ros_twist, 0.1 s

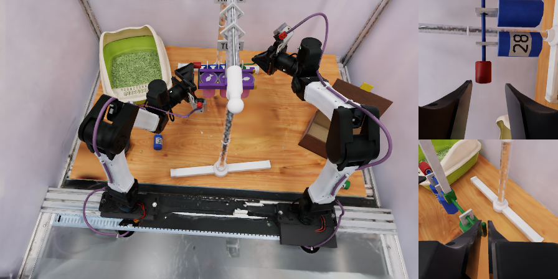R 487 -107 249, 60 79 -11, 80 -60 2, 6. L 448 120 202, 75 -66 2, 0 -3 -100, 44. Camera -193 27 921, 46 2 -89, 6 -100 1

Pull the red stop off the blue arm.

right_twist: {linear: {x: 0.000, y: 0.000, z: 0.000}, angular: {x: 0.00, y: 0.00, z: 0.00}}
right_gripper: {position: 0.000}
left_twist: {linear: {x: 0.013, y: -0.023, z: 0.003}, angular: {x: 0.00, y: 0.00, z: 0.00}}
left_gripper: {position: 0.044}
